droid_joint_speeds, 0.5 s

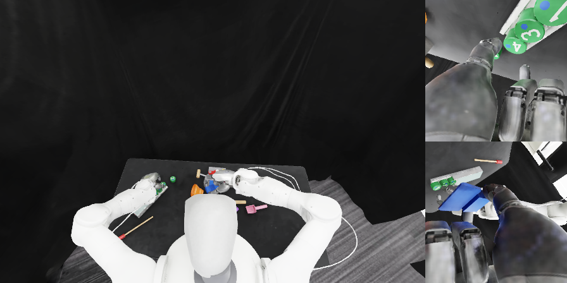R joints 99 -46 -16 102 -66 4 4, 413 17 229, -29 65 -70, -91 -41 0, 28, tips -34 -76 201, -33 -112 199, -19 -75 100, -1 -79 94, 18 -86 82. L joints 93 -55 -31 83 -62 -18 -26, 544 307 51, 21 -27 -94, 79 62 0, 45, tips -48 68 200, -47 122 199, -27 76 99, -7 78 93, 13 87 85. Camera -89 -5 1209, 64 0 -77, 1 -100 0

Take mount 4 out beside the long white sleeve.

[0.00, 0.00, 0.00, 0.00, 0.00, 0.00, 0.00, 0.85, 0.000, 0.000, 0.000, 0.000, 0.000, 0.000, 0.000, 0.000, 0.000, 0.000, 0.000, 0.000, 0.000, 0.000, 0.000, -0.11, 0.12, 0.00, -0.10, 0.06, -0.13, -0.09, 0.54, 0.000, 0.000, 0.000, 0.000, 0.000, 0.000, 0.000, 0.000, 0.000, 0.000, 0.000, 0.000, 0.000, 0.000, 0.000]
